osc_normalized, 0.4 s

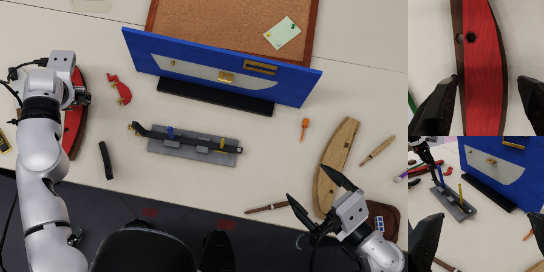R 240 -215 162, 62 76 -20, 77 -63 0, 80. L 354 292 30, 26 0 -97, 15 -99 4, 54. Camera 82 -54 940, 26 5 -96, 20 -98 0

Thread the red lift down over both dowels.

[0.000, 0.000, 0.000, 0.000, 0.000, 0.000, -1.00, 0.004, 0.003, -0.014, 0.000, 0.000, 0.000, -0.31]
